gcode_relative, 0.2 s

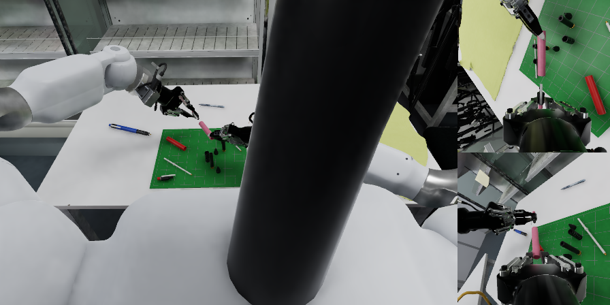R 544 81 99, 48 77 -42, 26 -59 -77, 15. L 652 140 97, 33 -54 -78, -37 68 -63, 14. Camera -102 29 688, 70 1 -71, -2 -100 -3

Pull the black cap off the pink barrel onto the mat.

T1 G91 G1 X0.0 Y0.0 Z0.0 A0.0 B0.0 C0.0 S0.0
T2 G91 G1 X-0.3 Y0.0 Z-0.4 A0.2 B0.1 C0.2 S0.0
